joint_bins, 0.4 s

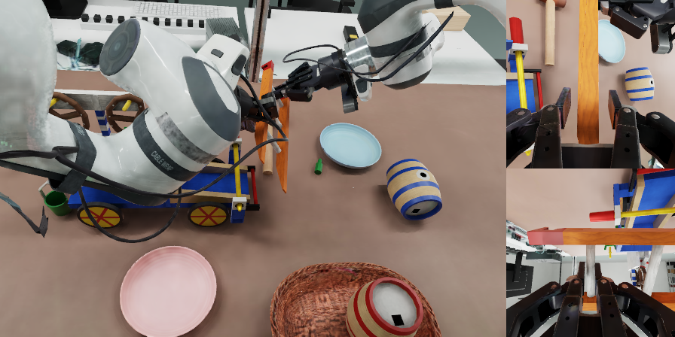R joints 35 22 4 -105 80 150 74, 556 13 265, 16 81 -57, -98 19 -1, 11. L joints -19 -8 -39 -139 -79 181 19, 394 75 305, 44 -57 -69, -15 -81 57, 40. Camera -107 182 745, 65 -14 -75, -9 -99 10

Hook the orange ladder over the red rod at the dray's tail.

128 128 129 128 128 128 128 0 128 128 128 128 128 128 128 120
